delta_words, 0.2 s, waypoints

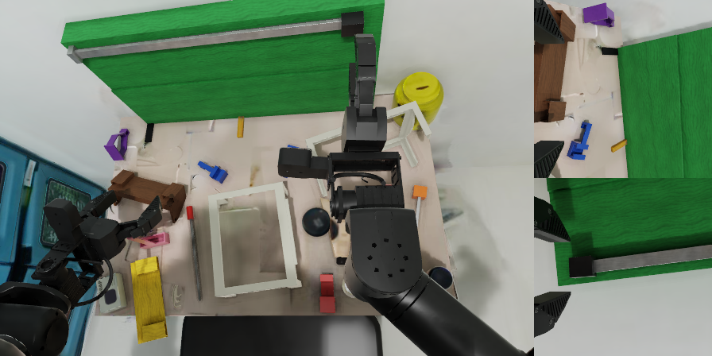R 44 519 383, 6 6 100, 12 -99 5, 62. L -437 711 233, 15 61 78, 98 -1 -18, 108. Camera 829, -20 93 32, 98 21 0

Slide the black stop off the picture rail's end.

R left 10 away 16 tipaway 3 ccw 1 tipright 6 close 2
